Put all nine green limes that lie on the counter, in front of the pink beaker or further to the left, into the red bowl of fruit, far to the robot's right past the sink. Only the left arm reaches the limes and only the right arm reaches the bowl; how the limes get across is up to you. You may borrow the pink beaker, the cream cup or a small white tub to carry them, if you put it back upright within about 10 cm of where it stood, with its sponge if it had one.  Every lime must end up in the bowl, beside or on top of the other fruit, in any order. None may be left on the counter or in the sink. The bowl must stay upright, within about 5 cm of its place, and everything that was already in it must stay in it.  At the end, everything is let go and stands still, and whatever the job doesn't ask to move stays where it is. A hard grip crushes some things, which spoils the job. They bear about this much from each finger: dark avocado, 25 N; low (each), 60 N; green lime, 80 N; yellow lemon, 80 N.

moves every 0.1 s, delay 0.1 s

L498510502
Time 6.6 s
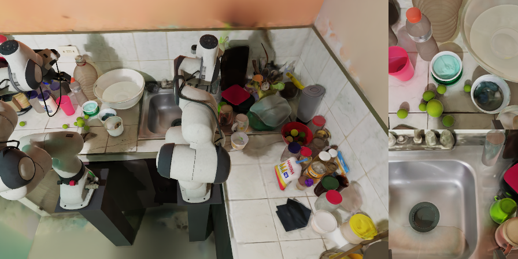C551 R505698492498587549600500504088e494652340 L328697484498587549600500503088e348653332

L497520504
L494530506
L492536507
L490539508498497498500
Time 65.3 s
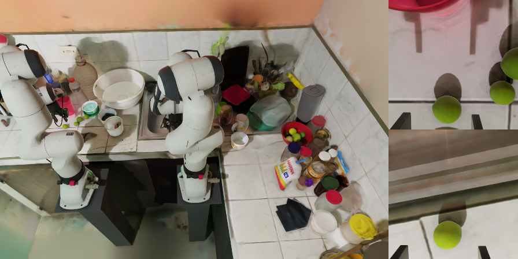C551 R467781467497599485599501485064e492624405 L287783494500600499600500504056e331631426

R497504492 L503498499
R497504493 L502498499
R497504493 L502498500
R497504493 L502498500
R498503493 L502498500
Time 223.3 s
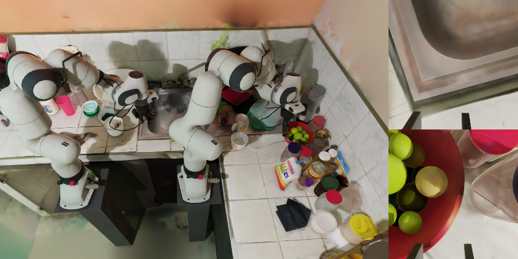C551 R623769455509595471460477411039e528636430 L422767477498600501596502471039e358627410

R446495509508488511500 L472492506499518498500
R444495509509487511522 L469493508499520496500
R441495510509485512522 L467494509499523495500
R436496511510483512521 L463495511499526494500
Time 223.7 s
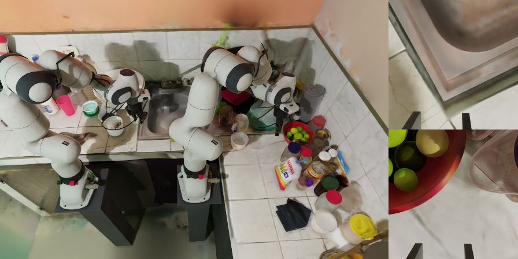C551 R612769457505597475474477406053e523633426 L411765479499600500587501451039e355625405

R433496512510482512508 L459495513500527493500
R433495512509481511500 L460496514501528491500
R434494512508480510500 L461496513501528491500
R435494512507480508500 L462496513502528490500
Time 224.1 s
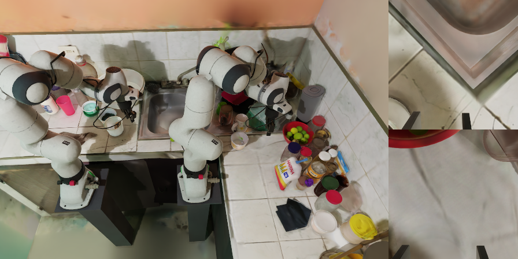C551 R598769459500598478493478403061e519630421 L397765483504600498570495429039e351625402

R436495511507480507500 L463496513502528490500
R437495510506479507500 L464496514503527490500
R438494507506479507500 L463497514504527490500
R439494506505478506500 L463497515505527489500
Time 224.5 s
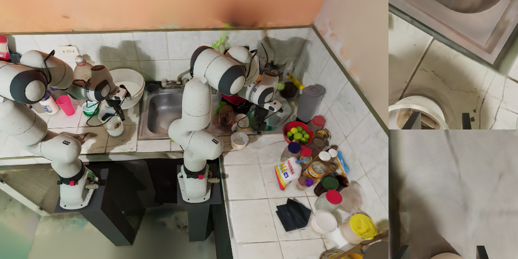C551 R584770463499598480512481403061e513627417 L385765486512599496548491413039e347624400

R439494505505477506500 L462497515505527489500
R438494505505476505500 L460496516506526489500
R438494504504475505500 L459496516506526489500
R452493501504481504500 L472496512504519491500
